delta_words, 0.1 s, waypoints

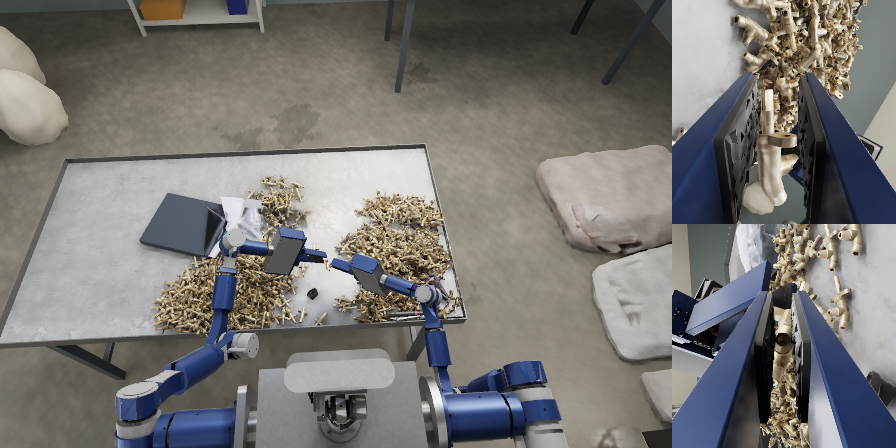R -1 1159 591, -80 35 49, 35 93 -9, 7. L -50 1169 619, 87 47 11, 40 -83 39, 16. Camera 1286, 0 84 54, 100 0 0

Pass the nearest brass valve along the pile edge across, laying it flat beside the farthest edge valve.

R right 4 down 2 away 4 tipaway 2 tipright 3 close 7 L left 6 down 5 near 11 tipaway 1 cw 1 tipleft 2 close 3
